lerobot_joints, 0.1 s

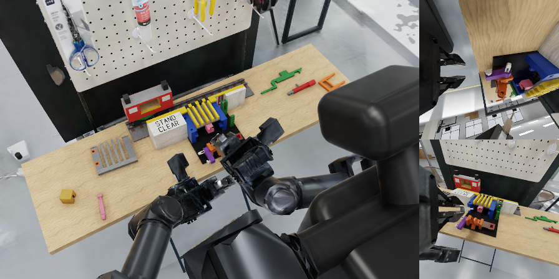R joints -18 -4 70 -97 -72 -54 -75, 424 57 226, 78 1 -63, -60 -28 -75, 9. L joints -12 40 -42 -93 91 41 0, 359 56 91, 24 -78 -57, -17 -62 77, 28. Camera -75 335 1080, 50 -26 -83, -45 -89 0
{"right_j1.pos": -18.0, "right_j2.pos": -3.7, "right_j3.pos": 69.7, "right_j4.pos": -96.9, "right_j5.pos": -71.8, "right_j6.pos": -53.9, "right_j7.pos": -75.0, "right_grip.pos": 9, "left_j1.pos": -11.8, "left_j2.pos": 39.9, "left_j3.pos": -41.6, "left_j4.pos": -92.7, "left_j5.pos": 90.6, "left_j6.pos": 40.9, "left_j7.pos": 0.2, "left_grip.pos": 26}

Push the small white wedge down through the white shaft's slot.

{"right_j1.pos": -18.3, "right_j2.pos": -1.3, "right_j3.pos": 66.0, "right_j4.pos": -97.8, "right_j5.pos": -79.9, "right_j6.pos": -53.6, "right_j7.pos": -75.6, "right_grip.pos": 0, "left_j1.pos": -11.8, "left_j2.pos": 39.9, "left_j3.pos": -41.6, "left_j4.pos": -92.7, "left_j5.pos": 90.6, "left_j6.pos": 40.9, "left_j7.pos": 0.2, "left_grip.pos": 28}
